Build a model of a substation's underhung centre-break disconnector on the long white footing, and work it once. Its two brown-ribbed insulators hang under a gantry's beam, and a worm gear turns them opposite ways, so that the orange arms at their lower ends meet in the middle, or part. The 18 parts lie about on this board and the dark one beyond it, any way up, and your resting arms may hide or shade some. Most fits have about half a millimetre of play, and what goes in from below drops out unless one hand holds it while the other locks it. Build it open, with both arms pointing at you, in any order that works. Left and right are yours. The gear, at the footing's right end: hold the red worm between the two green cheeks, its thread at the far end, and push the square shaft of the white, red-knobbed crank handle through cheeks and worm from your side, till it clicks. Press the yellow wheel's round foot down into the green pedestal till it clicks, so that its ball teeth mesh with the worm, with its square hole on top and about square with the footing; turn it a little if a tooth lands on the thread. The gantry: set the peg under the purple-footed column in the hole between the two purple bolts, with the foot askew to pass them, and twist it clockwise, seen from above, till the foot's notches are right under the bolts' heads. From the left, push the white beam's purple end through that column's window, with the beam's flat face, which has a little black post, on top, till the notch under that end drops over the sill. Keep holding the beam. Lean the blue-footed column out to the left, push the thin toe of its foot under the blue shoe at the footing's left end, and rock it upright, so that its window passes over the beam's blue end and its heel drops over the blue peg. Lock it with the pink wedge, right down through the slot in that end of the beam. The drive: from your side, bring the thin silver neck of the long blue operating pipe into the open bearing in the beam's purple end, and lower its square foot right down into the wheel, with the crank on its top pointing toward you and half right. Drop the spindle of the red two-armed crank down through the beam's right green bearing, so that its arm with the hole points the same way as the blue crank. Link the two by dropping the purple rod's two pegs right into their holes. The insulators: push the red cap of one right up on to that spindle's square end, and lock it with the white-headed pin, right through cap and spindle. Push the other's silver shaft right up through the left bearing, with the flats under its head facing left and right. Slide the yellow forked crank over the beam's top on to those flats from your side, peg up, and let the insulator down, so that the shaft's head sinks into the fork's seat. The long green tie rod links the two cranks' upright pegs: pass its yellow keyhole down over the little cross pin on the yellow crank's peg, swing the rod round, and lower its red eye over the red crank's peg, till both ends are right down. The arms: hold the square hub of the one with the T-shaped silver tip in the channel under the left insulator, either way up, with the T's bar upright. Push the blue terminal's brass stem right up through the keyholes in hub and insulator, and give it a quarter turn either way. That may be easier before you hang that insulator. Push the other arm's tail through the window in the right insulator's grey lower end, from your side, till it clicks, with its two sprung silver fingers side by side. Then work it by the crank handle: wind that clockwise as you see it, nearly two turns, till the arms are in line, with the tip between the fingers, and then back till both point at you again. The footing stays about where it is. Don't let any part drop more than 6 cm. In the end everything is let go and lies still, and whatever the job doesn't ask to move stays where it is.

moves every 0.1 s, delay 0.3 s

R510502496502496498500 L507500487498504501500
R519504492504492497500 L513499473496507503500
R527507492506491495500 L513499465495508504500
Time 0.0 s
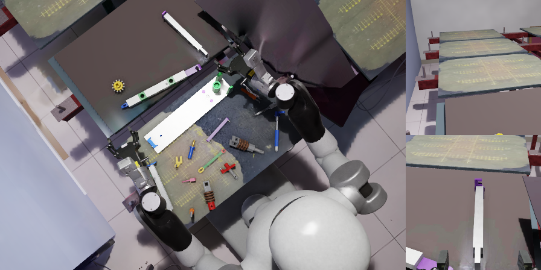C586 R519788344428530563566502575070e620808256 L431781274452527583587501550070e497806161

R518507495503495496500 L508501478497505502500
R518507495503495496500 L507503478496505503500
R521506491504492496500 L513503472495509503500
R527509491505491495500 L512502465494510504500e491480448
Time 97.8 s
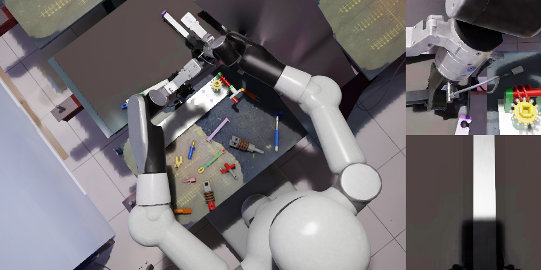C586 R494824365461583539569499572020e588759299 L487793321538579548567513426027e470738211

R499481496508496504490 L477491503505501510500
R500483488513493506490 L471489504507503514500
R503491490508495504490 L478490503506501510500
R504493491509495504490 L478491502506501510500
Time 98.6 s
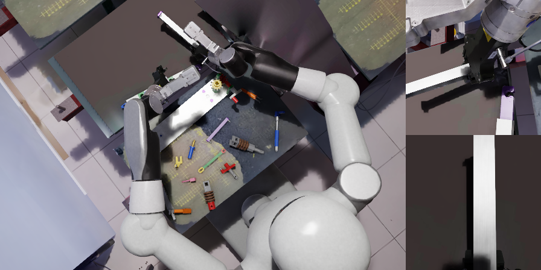C586 R494810359447568551561488579020e604760302 L468785325514578561552547428038e466732206

R503487483515490506490 L475477506509505516500
R503488482515490505490 L477477506509506515500
R504487484515490505490 L478476506509506515500
R503487483515489505490 L478476505510505516500
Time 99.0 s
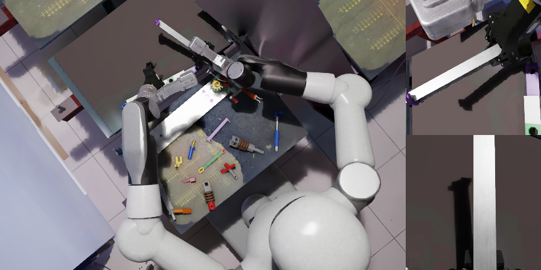C586 R494805353437555555553478582020e613761302 L460778327503573568538562432038e464729203

R503488484515490504490 L484475504509506516500
R503488483514490503490 L488475503508508515500
R502487482514489503490 L492472504509509514500e495498490
R503487484515489503490 L492473502508508514500e494499490
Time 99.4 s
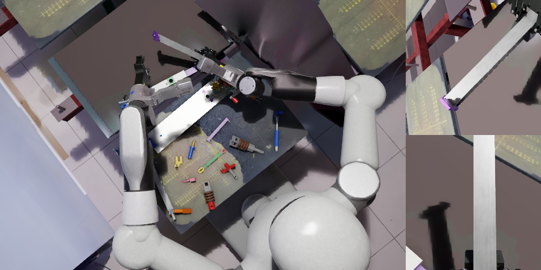C586 R495800347426537556543462582020e622760301 L452769330494563578516577439038e462727200

R503487484515489503490 L496474502508509514500
R503487484515489502490 L497474502508509514500
R502487484515488501490 L500474500508510514500
R502486484515488501490 L504475498507511513500
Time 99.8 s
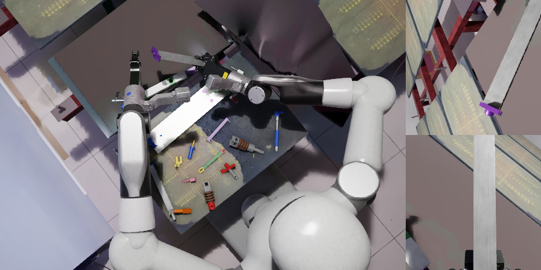C586 R495794339416522549531446578020e628759300 L450757331493551585491585448038e460724196

R502483485515489501490e511498497 L506476497507511513500
R502484484515489501490e511498497 L506476497507511514500
R502485484515489501490 L509479495506512513500
R503487484515489499490 L511479494505513513500
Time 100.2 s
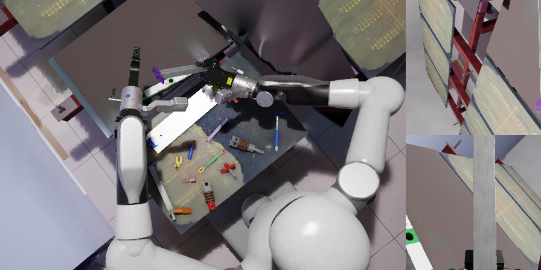C586 R496789332408512537518429568020e632757299 L451747331498540591466586461038e459722193

R502484485515489499490 L513481492505513513500
R502482485515489499490 L515482490505513512500
R501483485515490498490 L517485487503513512500
R501483485516490498490 L517485487503514512500
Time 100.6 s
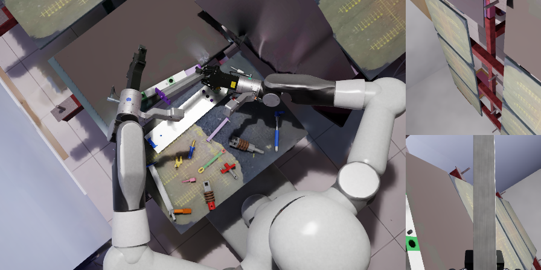C586 R497784325403506523507416554020e636755299 L456738329508533594444579477038e458719189

R501482484516489497490 L518487485503514512500
R502482485516490497490 L518490482502514511500
R502481485516490497490 L519491479501515511500
R502483484516490496490 L519492478500515511500
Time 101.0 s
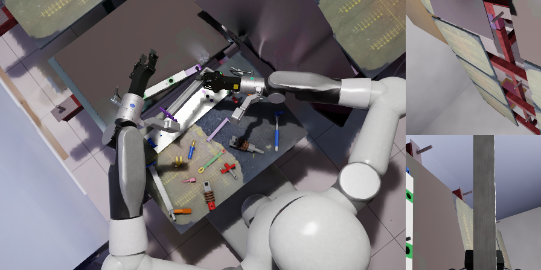C586 R497780317401508508495406534020e638752298 L464733324522532592427569494038e458716185

R501482485516491496490 L518493475499515511500
R501481485516491495490 L518494473499515511500e498497490
R501480484516491495490 L516495471498514511500e498497489
R501479485516492496490 L518494469497514510500
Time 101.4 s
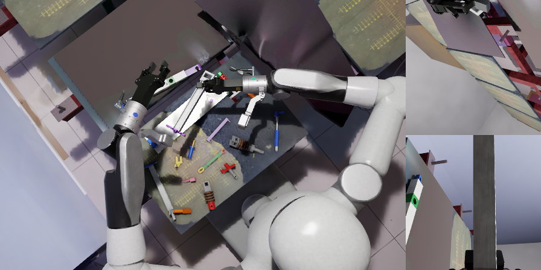C586 R498775311401514496485402510020e640748298 L473730315537537585418556512038e457713181

R500486491510495498490 L511494481498509506500
R500487492509496498490 L508494480498508505500
R501487488512495495490 L510497471495510508500
R500485489510495497490 L508495475496508506500
